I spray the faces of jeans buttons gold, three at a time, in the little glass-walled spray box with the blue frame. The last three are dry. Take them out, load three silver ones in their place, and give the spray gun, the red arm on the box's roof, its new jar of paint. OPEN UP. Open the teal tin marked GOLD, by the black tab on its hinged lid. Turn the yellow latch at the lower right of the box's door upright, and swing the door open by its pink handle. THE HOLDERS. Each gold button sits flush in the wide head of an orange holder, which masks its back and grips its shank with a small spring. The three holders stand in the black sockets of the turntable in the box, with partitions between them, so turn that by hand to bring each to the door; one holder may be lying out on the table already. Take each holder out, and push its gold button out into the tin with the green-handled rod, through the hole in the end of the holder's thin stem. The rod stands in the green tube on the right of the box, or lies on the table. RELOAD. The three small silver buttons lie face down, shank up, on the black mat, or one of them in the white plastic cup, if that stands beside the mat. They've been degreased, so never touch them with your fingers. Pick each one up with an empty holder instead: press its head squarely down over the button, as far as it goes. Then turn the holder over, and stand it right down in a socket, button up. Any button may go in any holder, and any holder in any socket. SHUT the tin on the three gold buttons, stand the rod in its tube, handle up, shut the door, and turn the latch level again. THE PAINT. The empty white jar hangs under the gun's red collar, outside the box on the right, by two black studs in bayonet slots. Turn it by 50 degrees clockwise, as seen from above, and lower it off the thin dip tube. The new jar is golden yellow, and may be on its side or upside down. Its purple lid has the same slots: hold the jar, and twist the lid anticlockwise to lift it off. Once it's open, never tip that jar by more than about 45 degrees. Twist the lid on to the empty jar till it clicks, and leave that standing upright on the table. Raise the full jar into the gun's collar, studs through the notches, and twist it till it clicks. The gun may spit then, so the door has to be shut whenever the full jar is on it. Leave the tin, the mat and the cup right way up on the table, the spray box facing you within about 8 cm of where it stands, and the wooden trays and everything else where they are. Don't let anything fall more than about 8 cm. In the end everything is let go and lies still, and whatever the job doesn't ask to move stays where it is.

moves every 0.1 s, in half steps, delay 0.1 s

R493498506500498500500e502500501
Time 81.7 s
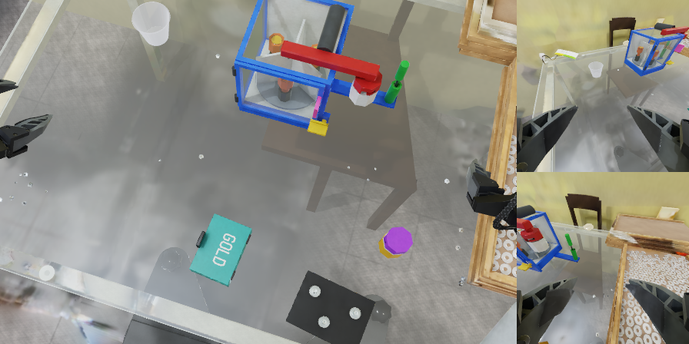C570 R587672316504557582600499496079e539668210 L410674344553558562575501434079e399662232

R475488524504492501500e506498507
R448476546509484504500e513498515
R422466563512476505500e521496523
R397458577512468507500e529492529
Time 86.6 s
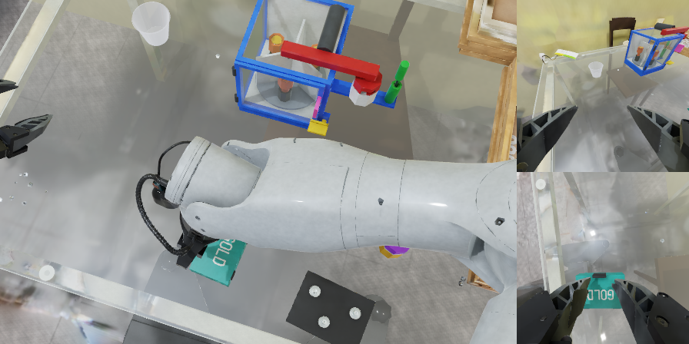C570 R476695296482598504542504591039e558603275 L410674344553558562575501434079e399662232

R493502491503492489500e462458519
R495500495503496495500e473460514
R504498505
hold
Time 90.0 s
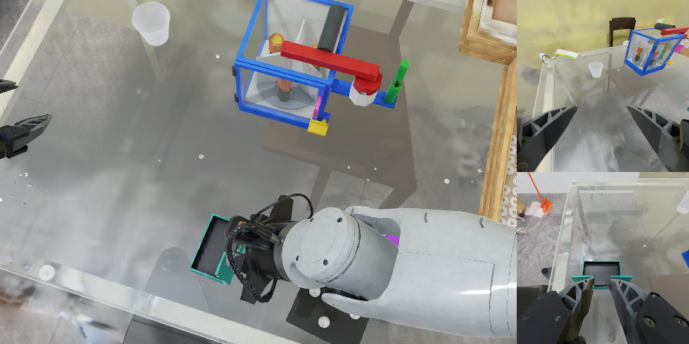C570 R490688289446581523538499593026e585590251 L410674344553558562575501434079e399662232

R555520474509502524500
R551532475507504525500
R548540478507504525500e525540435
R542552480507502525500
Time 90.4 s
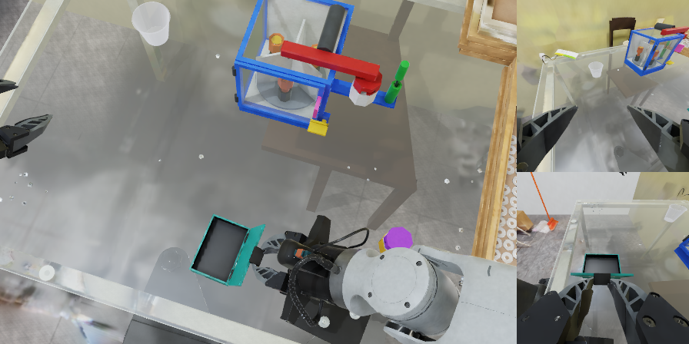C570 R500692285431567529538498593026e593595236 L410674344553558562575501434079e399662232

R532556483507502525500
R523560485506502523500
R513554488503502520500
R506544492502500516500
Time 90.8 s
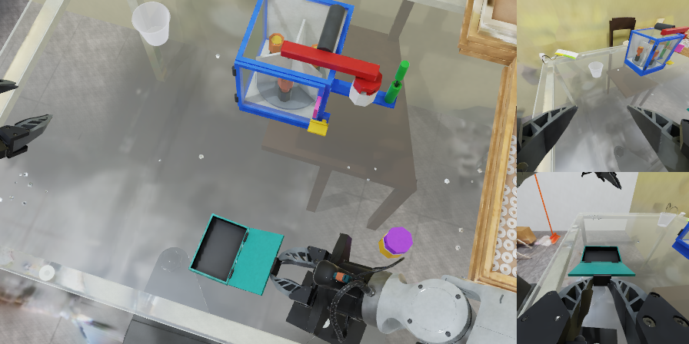C570 R505701283421551534539499592026e594603232 L410674344553558562575501434079e399662232

R503524495502500508515
R501510496501500502515
R498500499500500500509
hold
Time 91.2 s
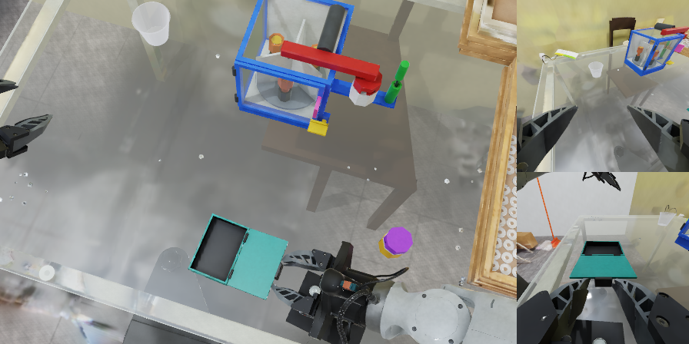C570 R506706282419547535539500592040e593608234 L410674344553558562575501434079e399662232

hold
hold
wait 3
R517480493
R535462486
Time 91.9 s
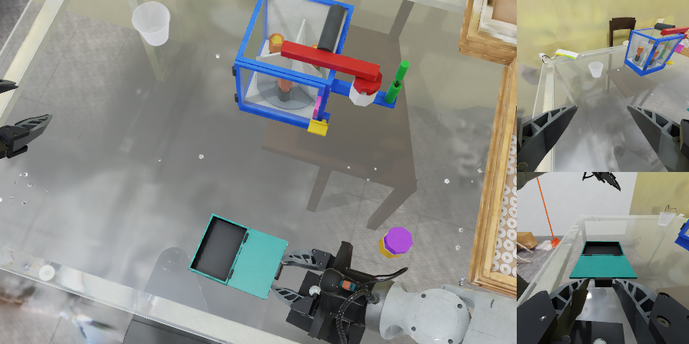C570 R506705282419547534539500592040e594607233 L410674344553558562575501434079e399662232

R531474491
R515492500
R503502497
R503502495
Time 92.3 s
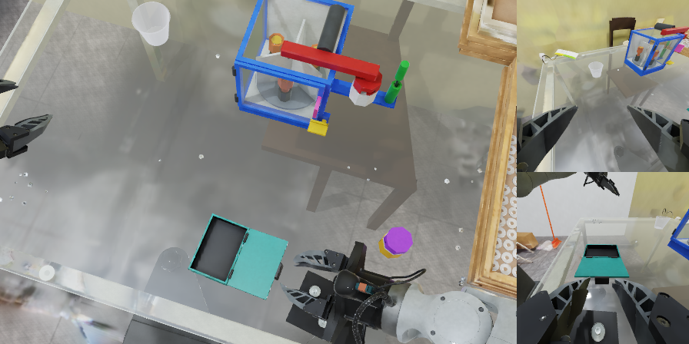C570 R510701281419547535539499592040e595604228 L410674344553558562575501434079e399662232

R501502496
R501502498
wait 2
R504496522501516502500
R509490545502532501500
R504486553503536503500
R503484553503536503500
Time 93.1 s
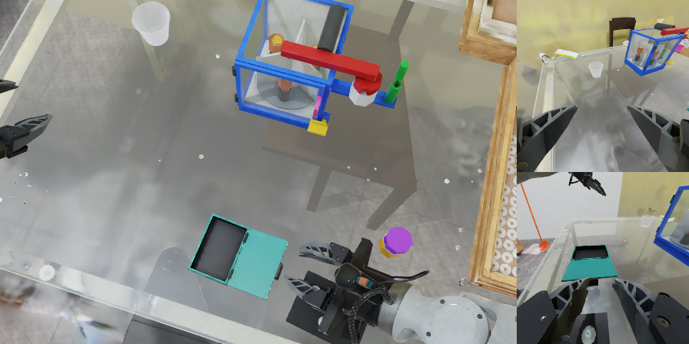C570 R512700286425546547552499585040e596605227 L410674344553558562575501434079e399662232

R503486553502534501500
R503484553503534503500
R501486554503534503500
R500490552503534503500
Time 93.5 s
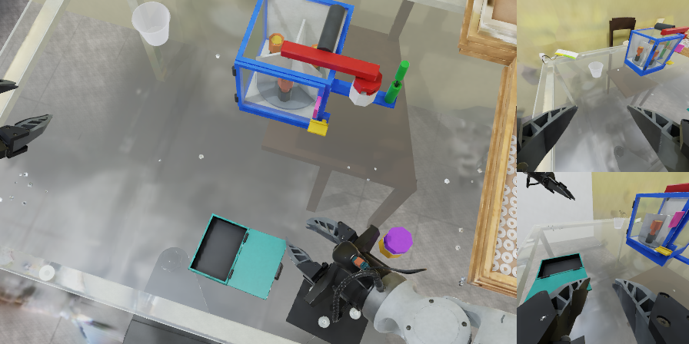C570 R514697298439544566573498568040e595607227 L410674344553558562575501434079e399662232

R498492551503534503500
R498494551503534503500
R498498551503534503500
R498502552503534503500e478542533
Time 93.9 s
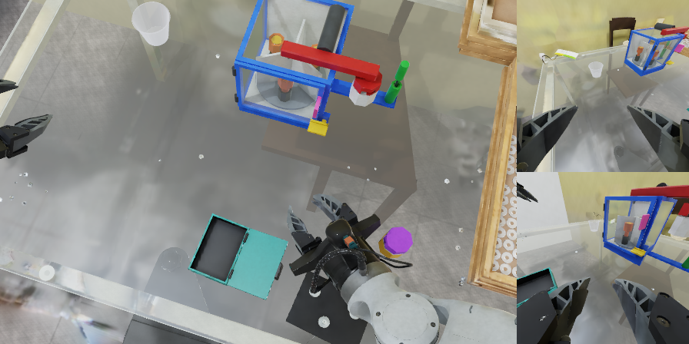C570 R516696309459542581589497546040e593612233 L410674344553558562575501434079e399662232

R498506552503534503500e474548534
R500508552503534503500
R498512552503534503500
R499512554503536503500
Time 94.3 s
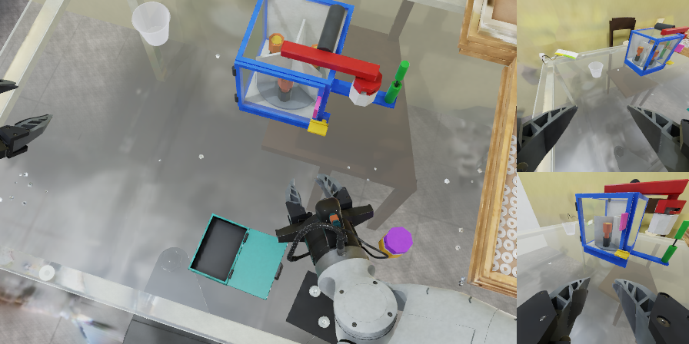C570 R518698320481540590598498522040e587620240 L410674344553558562575501434079e399662232

R496512551503532503500
R494510543503526503500
R497508534503522503500
R497504519501512502500
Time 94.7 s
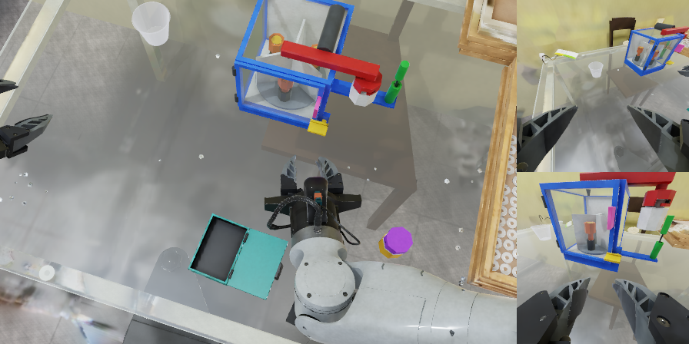C570 R519700330501538592600498500040e579628248 L410674344553558562575501434079e399662232

R498504515501510502500
R501504518502512501500
R497502518502510501500
R498502515501508502500
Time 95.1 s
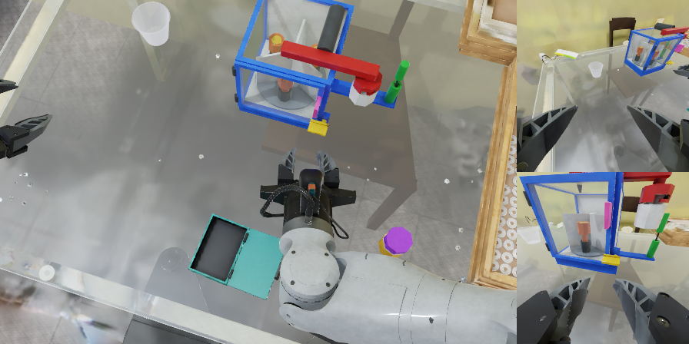C570 R519701333508537592600499492040e575631251 L410674344553558562575501434079e399662232

R500502515501508502500
R499502513501510502500
R499502513501508502500
R497500513502508501500e487518499
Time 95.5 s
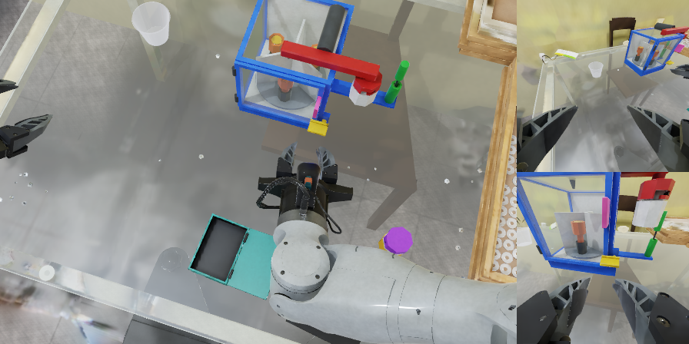C570 R519702336513538592599499486040e573633253 L410674344553558562575501434079e399662232

R500500508e493516496
R496502501
hold
hold
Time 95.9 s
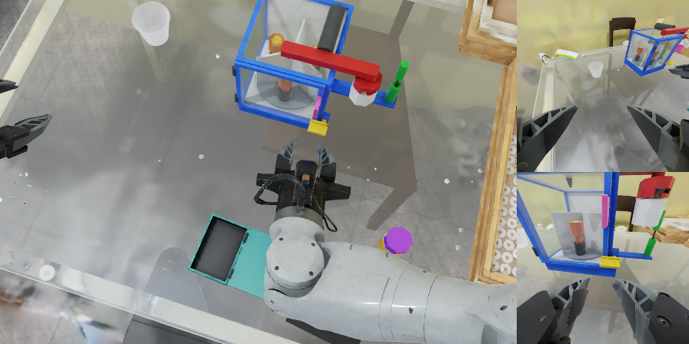C570 R519702337516537592599500483040e571635252 L410674344553558562575501434079e399662232

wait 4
R501500502500500500461
R501502504500500500461
R499502504500500500474
R499502504498500501494
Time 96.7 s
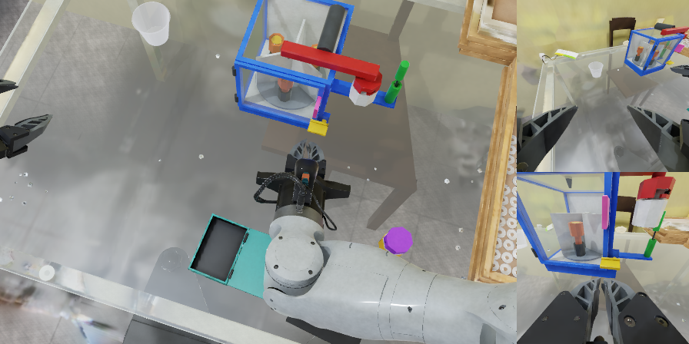C570 R519702337516537592599500483004e571635253 L410674344553558562575501434079e399662232

R499502504
R500500506
R507496525
R514492544
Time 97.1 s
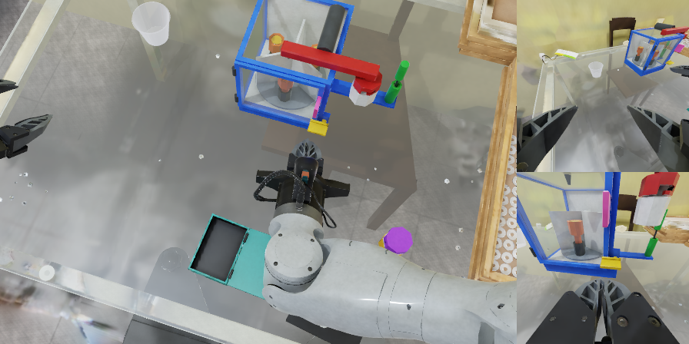C570 R519703338516538591599500483000e571635253 L410674344553558562575501434079e399662232

R512478534
R502468514
R501468502
R507468502e516492489
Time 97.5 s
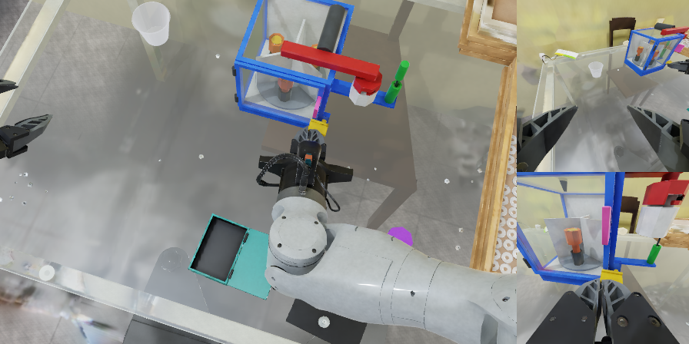C570 R520700343516538591599500483000e571633254 L410674344553558562575501434079e399662232

R517470501e520492484
R524474497
R505464472502500506500
R482448451503498510500
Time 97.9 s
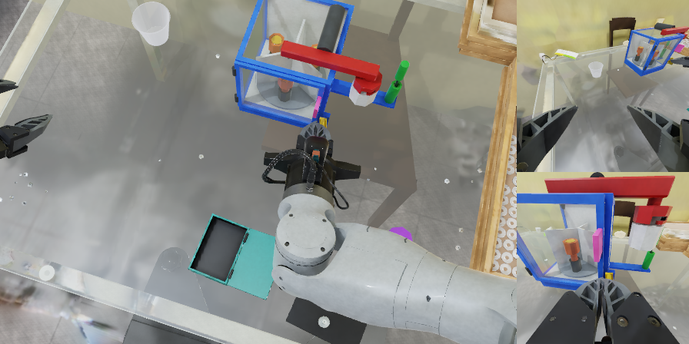C570 R522694342516538591599500483000e575631251 L410674344553558562575501434079e399662232

R482462466503496524540
R497482488503496534540
R512490499502500537536
R510494497503498539517
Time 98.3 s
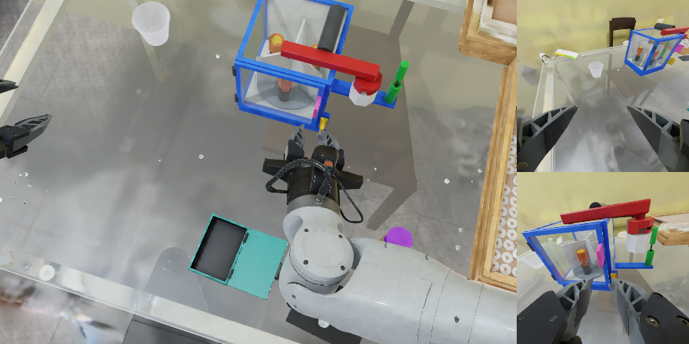C570 R520687337506538592597519486036e581629246 L410674344553558562575501434079e399662232

R510492499505498538505
R512494499502500537500
R508492500502498537500
R508490500504498536500
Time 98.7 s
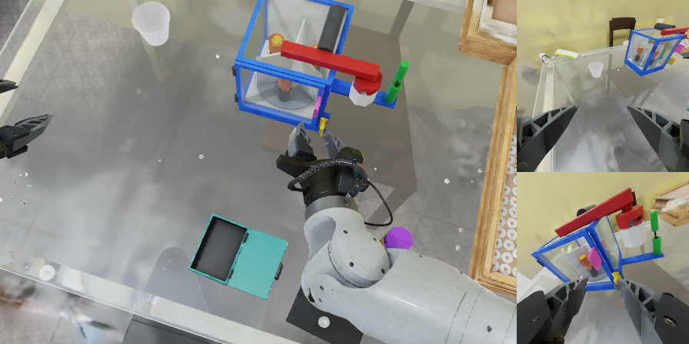C570 R520686337493536593588546489046e585628238 L410674344553558562575501434079e399662232

R513492501504500536500
R513494501502500537500
R513494501502498537500
R513494501504498536500e506512461
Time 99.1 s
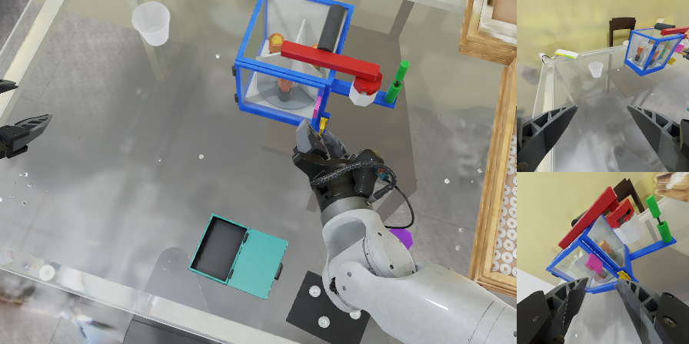C570 R520684337482530593572569492046e588628231 L410674344553558562575501434079e399662232

R514496498503500534500e502514464
R514498498502500537500
R510496499502498537500
R513496501502498535500
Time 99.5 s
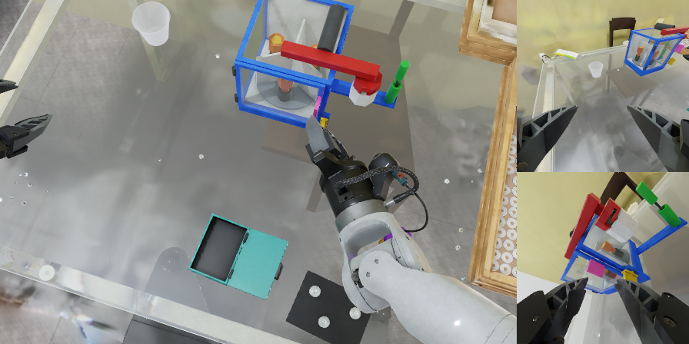C570 R521682337472522594551586495046e588631225 L410674344553558562575501434079e399662232

R510496499502498535500
R512496499502498537500
R510496499502498537500
R511496501502500537500
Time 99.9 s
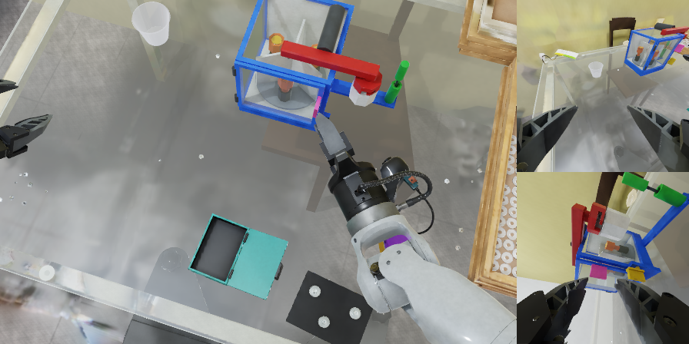C570 R522680337465512593526597498046e587633222 L410674344553558562575501434079e399662232

R506494500504498536500
R506496500504498536500
R504500501502500520500
hold
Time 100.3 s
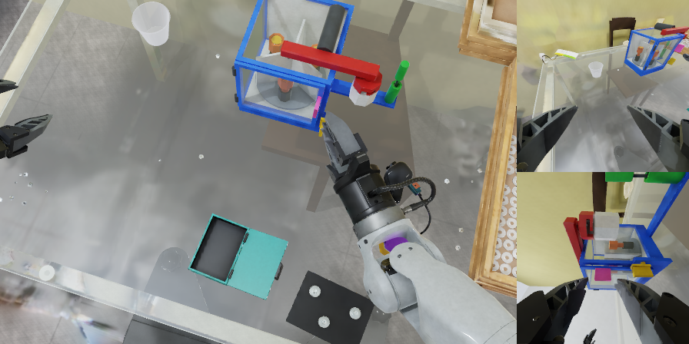C570 R523679337462500593501600500046e586636221 L410674344553558562575501434079e399662232

hold
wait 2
R496498516
R488500530
R484498538
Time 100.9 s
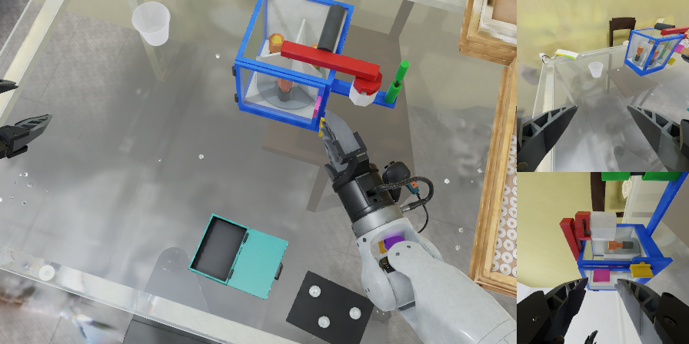C570 R523679339463500593500600500046e585638223 L410674344553558562575501434079e399662232

R484498538
R492498525500500500495
R499496511500500500495
R501498502500500500495
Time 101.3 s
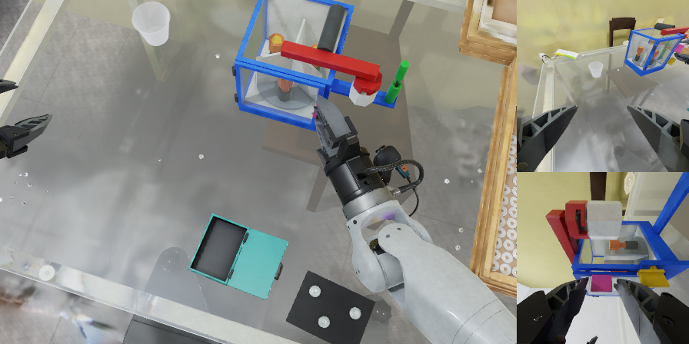C570 R520679344463500593500600500043e582640227 L410674344553558562575501434079e399662232

R500498500500500500495
R500500500500498500495
R500500500500498500495
R502500501500500500495
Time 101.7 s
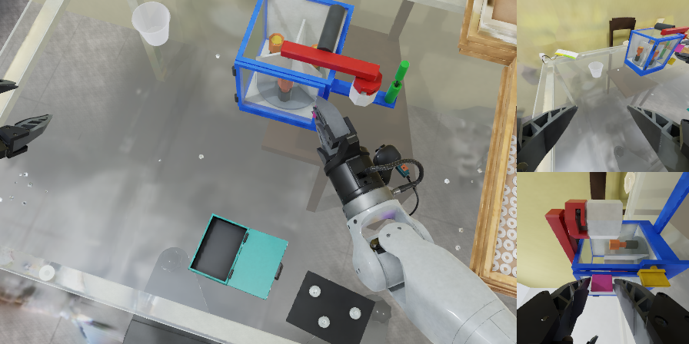C570 R520679344462500593500600500037e582640227 L410674344553558562575501434079e399662232

R502500499500500500495
R500500500500500500495
R500500500500500500495
R500500500500500500495
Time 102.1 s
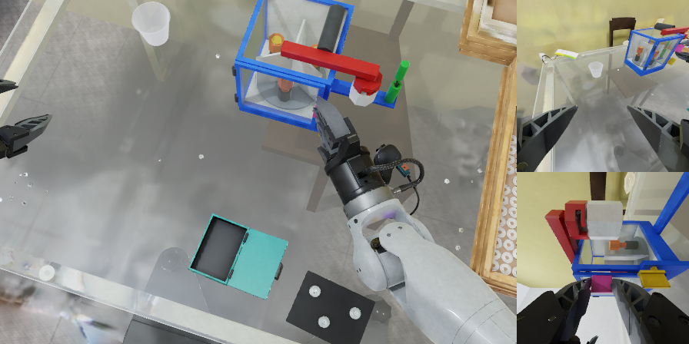C570 R520679344462500593500600500031e582639227 L410674344553558562575501434079e399662232

R500500500500500500495
R500500500500500500495
R500500500500500500495
R495500491500500500508
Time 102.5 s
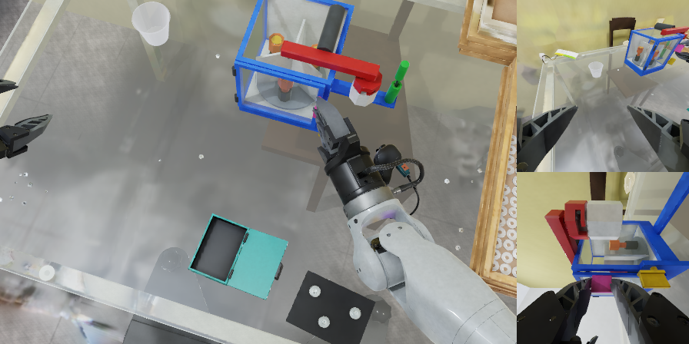C570 R520679344462500593500600500030e582639227 L410674344553558562575501434079e399662232

R490500480
R483500468
R477500461
R469500457
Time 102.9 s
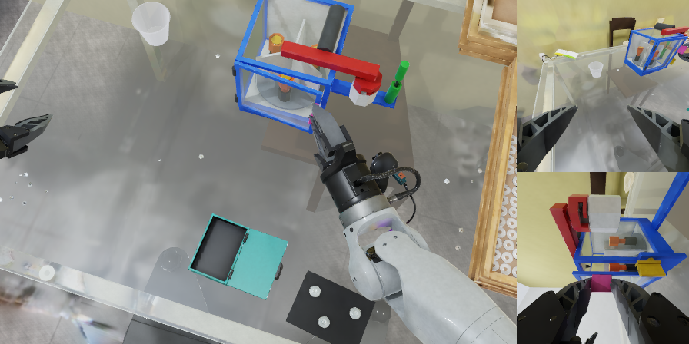C570 R518679340462500593500600500030e583639225 L410674344553558562575501434079e399662232

R463500456
R459500458
R455500459
R450500464
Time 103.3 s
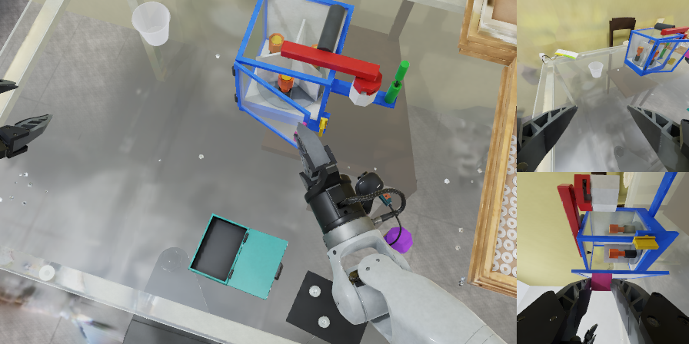C570 R511679332463500593501600500030e583640222 L410674344553558562575501434079e399662232

R447500467
R444500472
R440500473
R440500479
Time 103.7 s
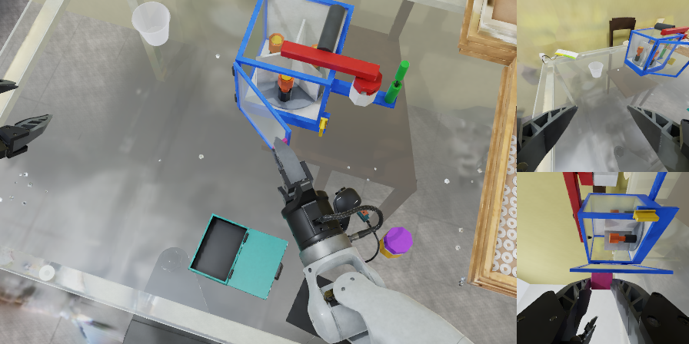C570 R502679327463500593501600500030e581643222 L410674344553558562575501434079e399662232

R439500482
R439500488
R440500492
R461500494
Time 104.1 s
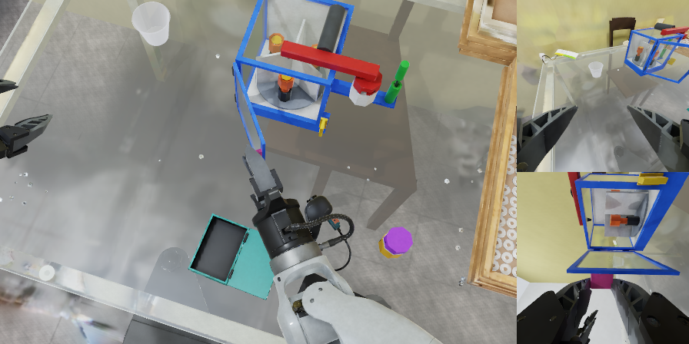C570 R491679324463500593501600500030e577647223 L410674344553558562575501434079e399662232

R482500497500500500514
R493500498500500500513
R495500497498498501508
R497502497
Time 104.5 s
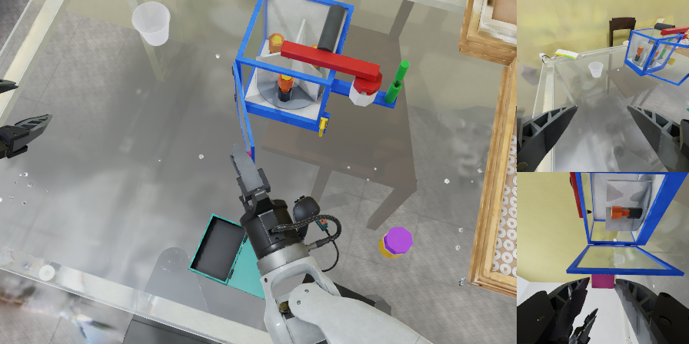C570 R488679324463500593500600500042e575648225 L410674344553558562575501434079e399662232

Re496506493
Re496506493
R504502486
R507500473
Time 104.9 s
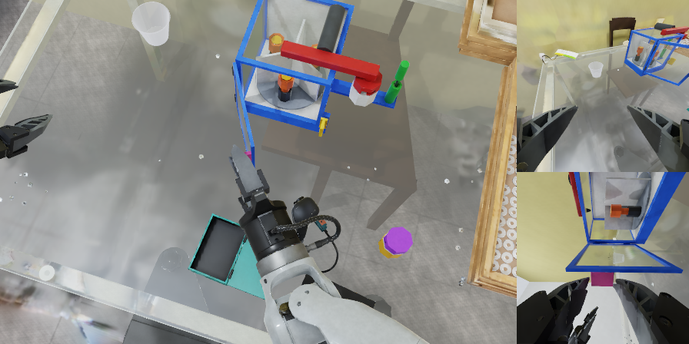C570 R488679323462500592500600500042e575648223 L410674344553558562575501434079e399662232

R508500469
R505502480
R504500484
R504500484
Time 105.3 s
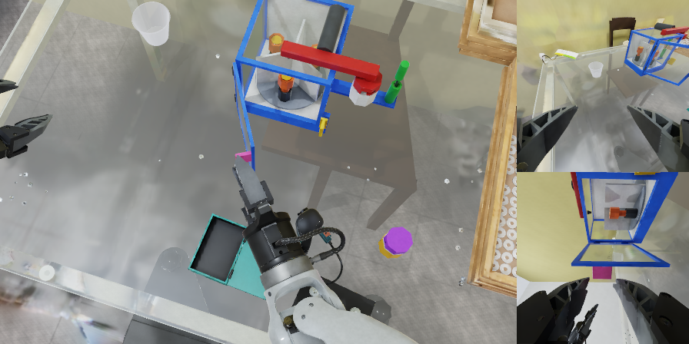C570 R489679319462500592500600500042e577647221 L410674344553558562575501434079e399662232

R504500484
R504500486
R503500487
R503500487
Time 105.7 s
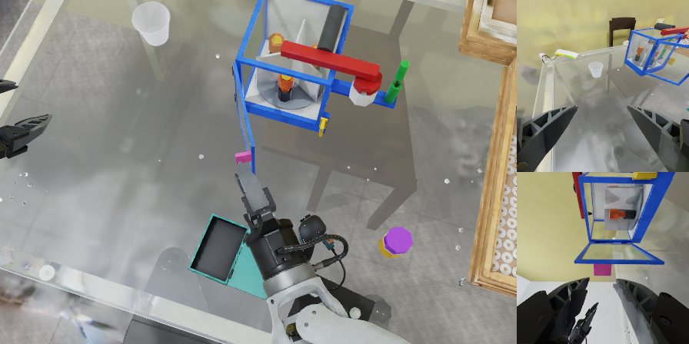C570 R490679316462500592500600500042e578647219 L410674344553558562575501434079e399662232

R503500487
R503500489
R500500494
hold
